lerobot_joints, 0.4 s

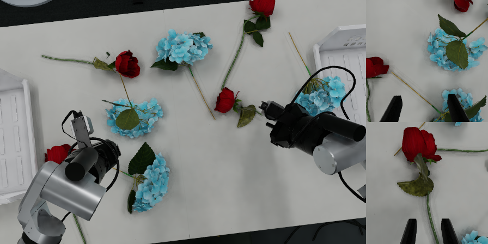R joints -12 -51 19 -93 -59 36 -137, 349 -292 88, 46 33 -82, 80 -56 22, 33. L joints -16 29 -20 -123 12 87 41, 306 195 152, 35 0 -94, 21 -97 8, 64. Camera 231 -16 962, 16 -2 -99, -11 -99 0
{"right_j1.pos": -12.2, "right_j2.pos": -51.1, "right_j3.pos": 18.9, "right_j4.pos": -92.9, "right_j5.pos": -59.1, "right_j6.pos": 36.3, "right_j7.pos": -137.0, "right_grip.pos": 36, "left_j1.pos": -15.6, "left_j2.pos": 29.4, "left_j3.pos": -20.0, "left_j4.pos": -122.9, "left_j5.pos": 12.4, "left_j6.pos": 87.5, "left_j7.pos": 41.1, "left_grip.pos": 70}

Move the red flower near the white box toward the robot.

{"right_j1.pos": -12.8, "right_j2.pos": -52.1, "right_j3.pos": 20.6, "right_j4.pos": -93.1, "right_j5.pos": -59.4, "right_j6.pos": 34.9, "right_j7.pos": -135.5, "right_grip.pos": 36, "left_j1.pos": -27.0, "left_j2.pos": 14.8, "left_j3.pos": -18.0, "left_j4.pos": -106.5, "left_j5.pos": 4.3, "left_j6.pos": 107.4, "left_j7.pos": 22.1, "left_grip.pos": 54}
